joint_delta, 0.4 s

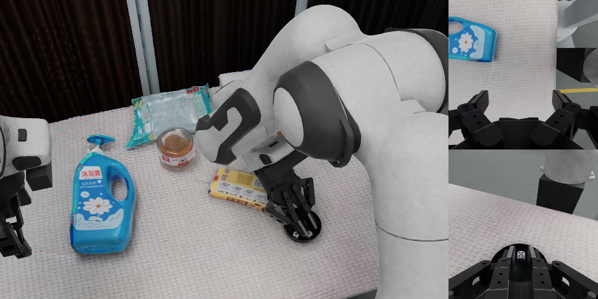R joints 10 33 -1 -118 -13 99 127, 362 -247 33, -73 -34 -60, -42 91 0, 19. L joints 0 -40 0 -153 -1 111 44, 324 247 296, -3 -1 -100, -100 -1 3, 85. Camera -111 45 949, 61 -15 -78, -24 -97 0

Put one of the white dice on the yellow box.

R497501499494500505499501
